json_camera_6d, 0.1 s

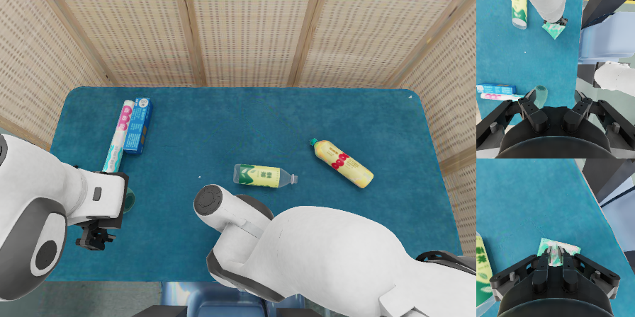R 22 227 839, 26 43 86, -43 85 -30, 17. L -268 123 574, 1 37 93, 0 93 -37, 85. Camera 890, 0 -36 -93
{"right": {"position": [0.022, 0.227, 0.839], "rotation": [0.866, 0.292, -0.407, -0.427, 0.855, -0.296], "gripper": 0.017}, "left": {"position": [-0.268, 0.123, 0.574], "rotation": [1.000, -0.004, -0.011, 0.000, 0.928, -0.372], "gripper": 0.085}}

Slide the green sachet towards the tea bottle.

{"right": {"position": [0.017, 0.215, 0.817], "rotation": [0.866, 0.290, -0.407, -0.427, 0.853, -0.299], "gripper": 0.057}, "left": {"position": [-0.293, 0.114, 0.582], "rotation": [0.999, 0.012, -0.034, -0.024, 0.928, -0.372], "gripper": 0.085}}
